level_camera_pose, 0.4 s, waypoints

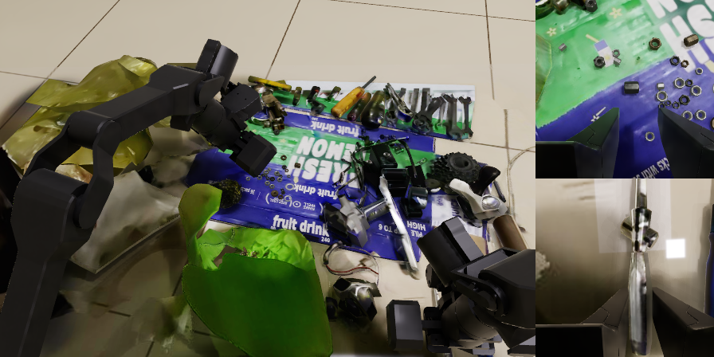R 240 681 313, 1 97 23, 100 0 -6, 12. L -53 638 660, 38 86 34, 68 -1 -73, 25. Camera 699, -1 73 68, 100 2 0
R560670328501597523600500494012 L487660415538586534568499427025

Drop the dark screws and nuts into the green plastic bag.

R560671328501597523600500494032 L487661417540585534566499425026
